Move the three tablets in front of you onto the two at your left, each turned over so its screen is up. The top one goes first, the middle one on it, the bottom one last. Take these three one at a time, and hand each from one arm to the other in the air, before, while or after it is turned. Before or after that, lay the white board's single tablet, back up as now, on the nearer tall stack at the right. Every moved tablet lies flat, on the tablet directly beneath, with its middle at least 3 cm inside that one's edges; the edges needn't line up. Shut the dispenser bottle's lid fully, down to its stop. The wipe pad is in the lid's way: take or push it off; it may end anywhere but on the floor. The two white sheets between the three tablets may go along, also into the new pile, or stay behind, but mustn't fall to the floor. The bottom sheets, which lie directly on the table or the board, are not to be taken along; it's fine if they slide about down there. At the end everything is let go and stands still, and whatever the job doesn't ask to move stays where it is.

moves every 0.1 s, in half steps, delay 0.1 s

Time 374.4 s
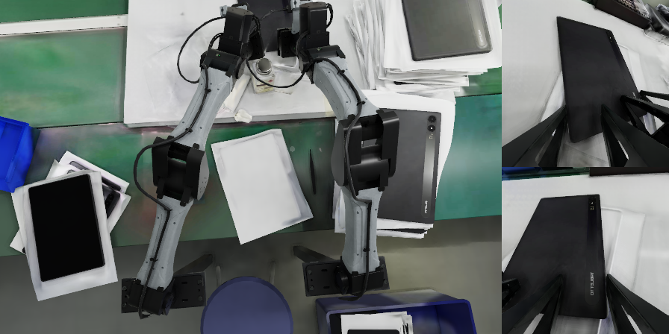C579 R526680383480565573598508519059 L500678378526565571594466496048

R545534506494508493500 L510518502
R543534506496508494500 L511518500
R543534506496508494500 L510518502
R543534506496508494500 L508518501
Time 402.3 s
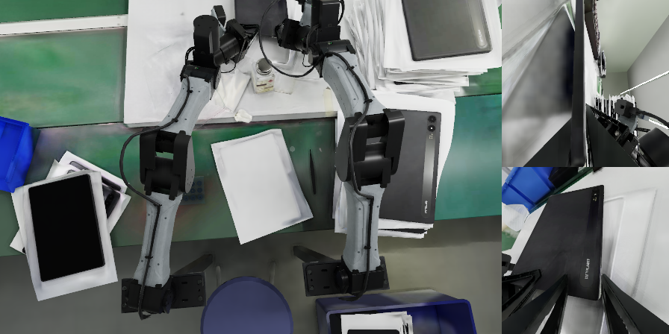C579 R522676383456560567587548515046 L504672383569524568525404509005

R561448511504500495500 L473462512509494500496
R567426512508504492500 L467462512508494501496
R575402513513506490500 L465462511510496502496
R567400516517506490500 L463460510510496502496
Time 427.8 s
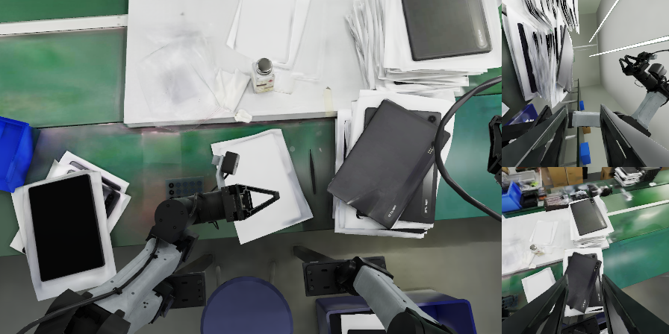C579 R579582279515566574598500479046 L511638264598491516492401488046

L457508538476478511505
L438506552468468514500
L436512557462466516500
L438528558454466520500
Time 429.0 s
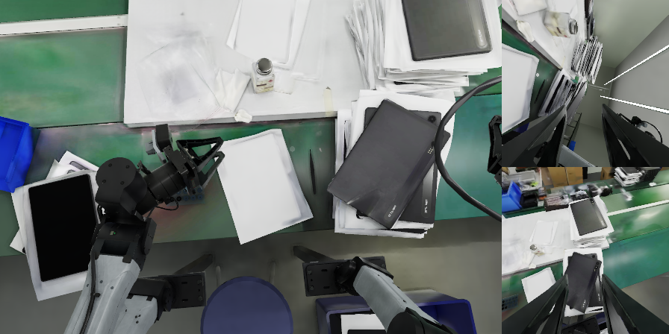C579 R579582279515566574598500479046 L482633288577521560505404528050

L430540546453466519500
L427544547453464519500
L424544544453464519500
L424550545453466517500
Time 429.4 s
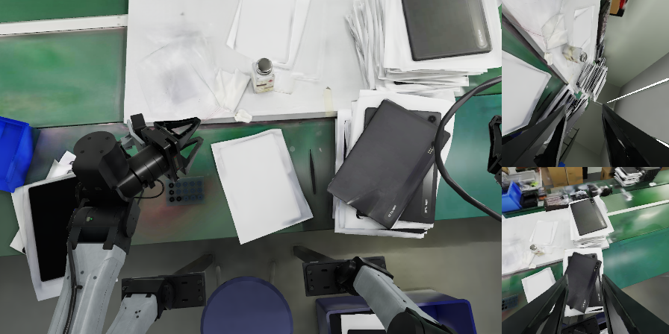C579 R579582279515566574598500479046 L470634298561540568504412548050

L424554545455466518500
L438554532463474515500
L441556531466476514500
L437554534466476514500
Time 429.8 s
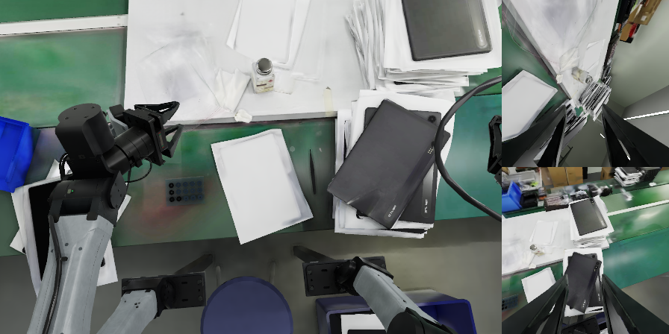C579 R579582279515566574598500479046 L460637305549552569501420560050

L440548537468478512500
L437550540468476512500
L433552539468476512500
L437552536468476512500
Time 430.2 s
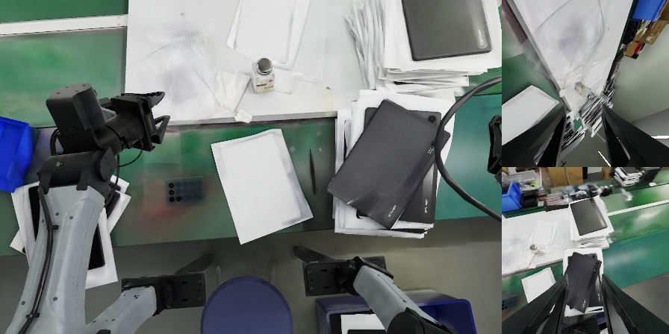C579 R579582279515566574598500479046 L451641313538562568497427569050

L434554537467474512500
L434556537465472511500
L437552534466474509500
L434556532465472511500
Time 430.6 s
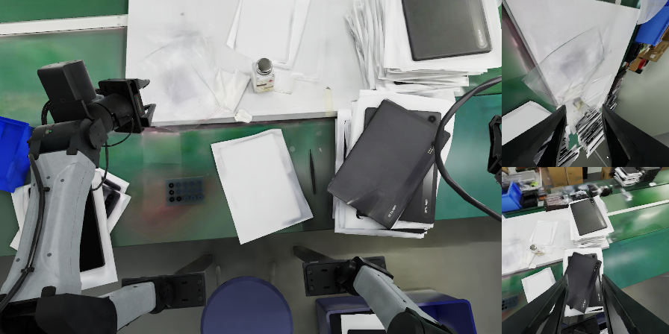C579 R579582279515566574598500479046 L442645322527571565492434575050

L433558530463472510500
L436558527464472508500
L434562526461470509500
L434564522461470509500
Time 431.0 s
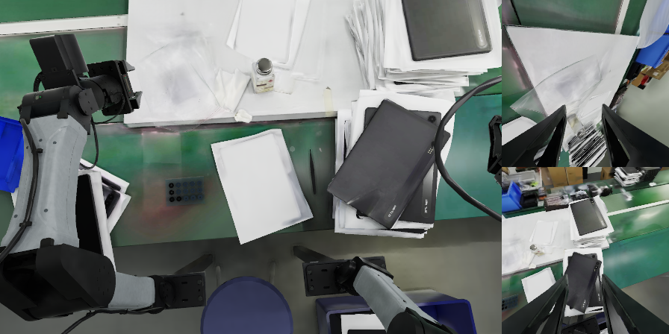C579 R579582279515566574598500479046 L432648331515578560486441580050

L439560519462472507500
L456556501467480505500
L464554493470482504500
L470552489470484504500
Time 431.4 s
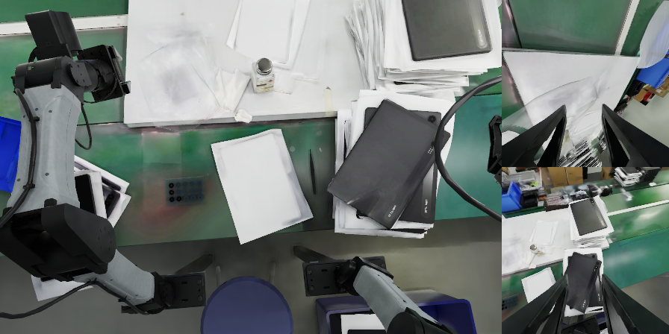C579 R579582279515566574598500479046 L424652338506584554479448583050

L468548497472484505500
L471550496472486503500
L474550489473488501500
L479548484475488502500
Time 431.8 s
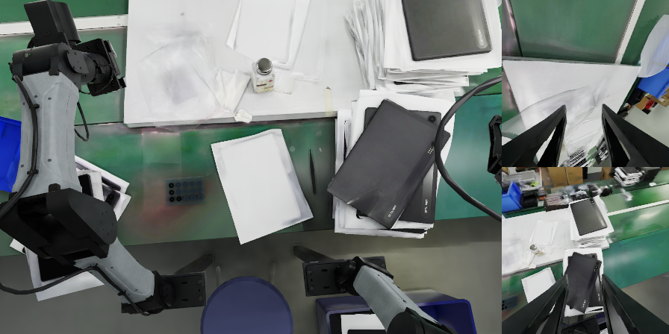C579 R579582279515566574598500479046 L420653341501587550475452584050

L480546485475490502500
L482546486475490502500
L483546488478490501500
L486546483478490501500
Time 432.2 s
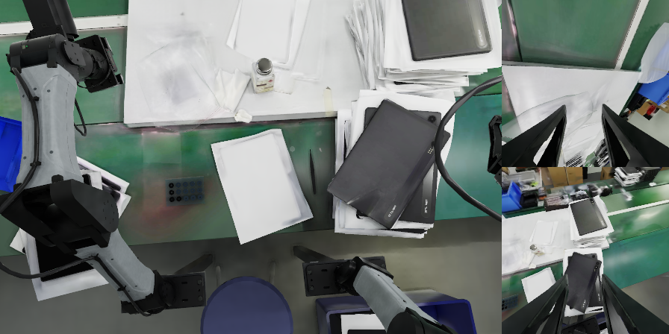C579 R579582279515566574598500479046 L417654343498588547473454585050

L490546478478492499500
L492540479480494500500
L494540480482496501500
L495540481482496501500
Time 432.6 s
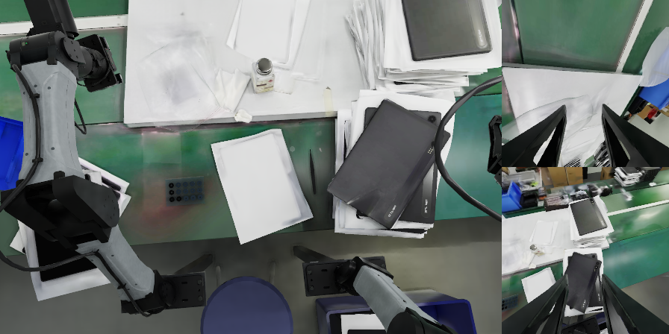C579 R579582279515566574598500479046 L416655343497589546471456585050

L495540481483496499500
L495540481483496499500
L497540481483496499500
L497540481483496499500
L497540481483496499500
L497540481483498499500
L497540481483498499500
L496534483485498500500
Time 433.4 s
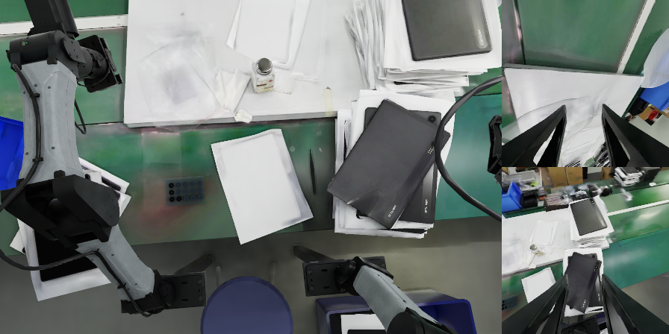C579 R579582279515566574598500479046 L416657342497590543471458586050

L497526486488498502500
L497522488491498500500
L497522488491498500500
L497522488491498500500
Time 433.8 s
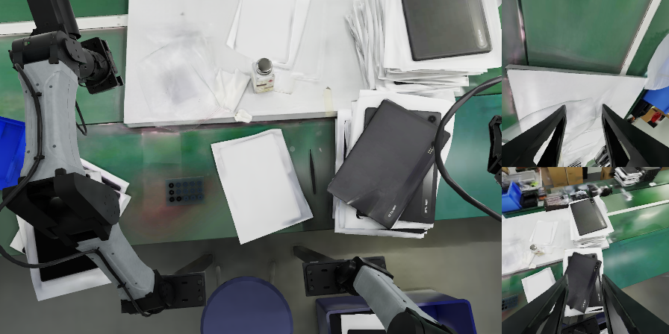C579 R579582279515566574598500479046 L416657342497591542471459586050

L497522488491498500500
L497522488491498500500
L497522488491498500500
L498520488491498500500
L498520488492498499500
L500520491492498499500
L501518492494500499500
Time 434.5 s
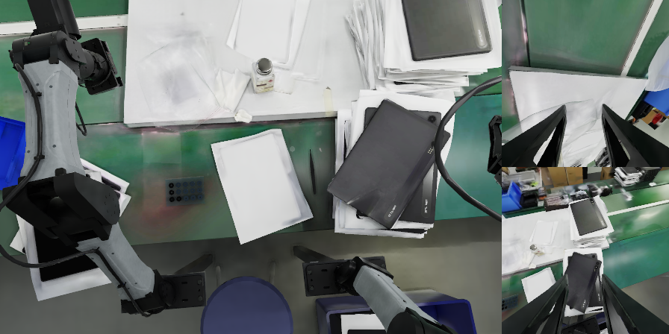C579 R579582279515566574598500479046 L415658341496591541470459586050

L501516494494500499500
L502514494
L502512494
L502512494
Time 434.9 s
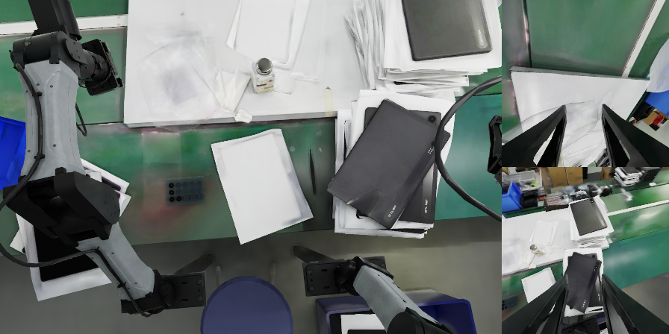C579 R579582279515566574598500479046 L415658341496591540470460587050

L502510496
L502510496
L508538506492502499500
L515564515487502499500
L519586521485504500500
L524588526485504500500
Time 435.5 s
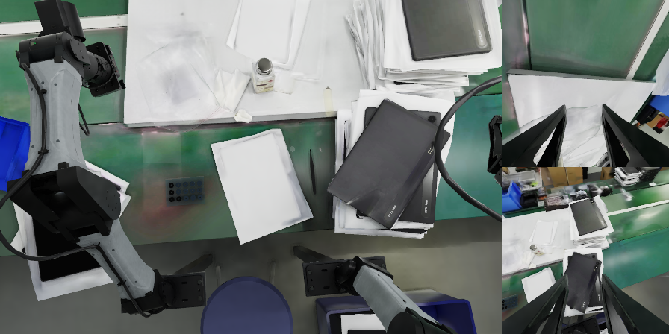C579 R579582279515566574598500479046 L415667342497594535469466589050

L527568523491504500500
L527550523496504500500
L528530521
L528522521501504503500
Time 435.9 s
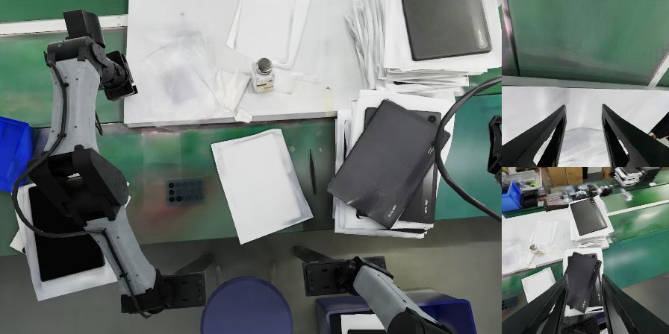C579 R579582279515566574598500479046 L417677344498595530471471591050

L534514521
L540506524503506503500
L544504525503508503500
L542504525503510503500
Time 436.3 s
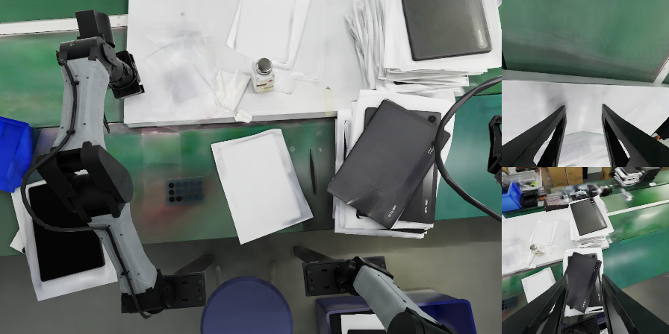C579 R579582279515566574598500479046 L421679346497595530472470591050

L539504521501510503500
L536504522501512503500
L535504520500514504500
L536506518498514504500
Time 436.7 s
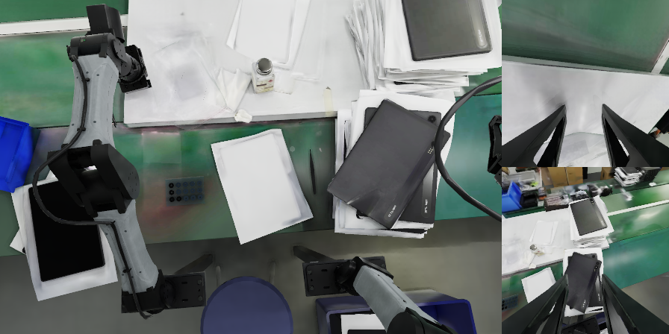C579 R579582279515566574598500479046 L425679351496594534476466591050

L536506511498516506500
L536506511498516506500
L536506507498516506500
L535504509498516506500
